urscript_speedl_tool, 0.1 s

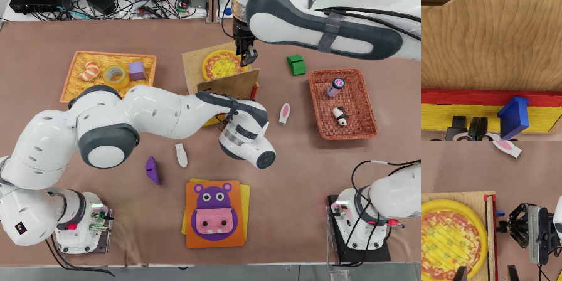R 88 623 504, 0 100 1, 28 1 -96, 40. L 89 965 466, -22 64 73, 95 -1 30, 0. Camera 1034, -1 94 35, 100 1 0

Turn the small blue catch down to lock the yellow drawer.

speedl(in_tool([0.000, 0.000, 0.000, 0.00, 0.00, 0.00]), a=5) # right
rq_move(135) # right
speedl(in_tool([0.001, 0.009, -0.003, 0.00, 0.00, 0.00]), a=5) # left
rq_move(255) # left
